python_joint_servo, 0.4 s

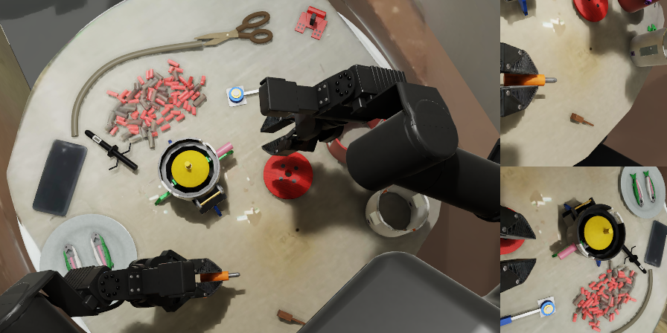R joints 3 -29 19 -139 46 75 82, 356 -157 147, 28 42 -87, 83 -55 0, 26. L joints -69 56 -109 -114 18 6 -45, 229 65 83, -34 -55 -76, -85 53 0, 16. Camera 182 20 1005, 17 -13 -98, -61 -79 0
right.servo_j([0.060, -0.499, 0.339, -2.420, 0.807, 1.311, 1.434])
right.gripper.move(0.026)
left.servo_j([-1.207, 0.980, -1.900, -1.994, 0.310, 0.107, -0.791])
left.gripper.move(0.016)

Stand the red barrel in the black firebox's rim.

right.servo_j([0.284, -0.467, 0.096, -2.499, 0.764, 1.262, 1.383])
right.gripper.move(0.027)
left.servo_j([-1.172, 1.104, -1.824, -2.078, 0.389, 0.204, -0.713])
left.gripper.move(0.000)
